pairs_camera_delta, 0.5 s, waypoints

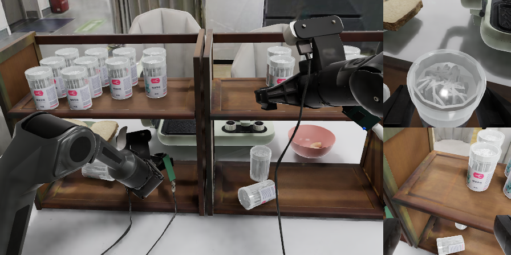R 162 -63 591, -23 -5 97, 96 -18 22, 83. L -134 88 935, -17 -8 98, 98 -13 16, 49. Camera 604, -3 -86 -50

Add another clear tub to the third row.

R: position x=+0 y=+0 z=+0 grip=+1 | L: position x=-1 y=-9 z=-80 rotation rx=+7.6 ry=+9.5 rz=+4.7 grip=-10
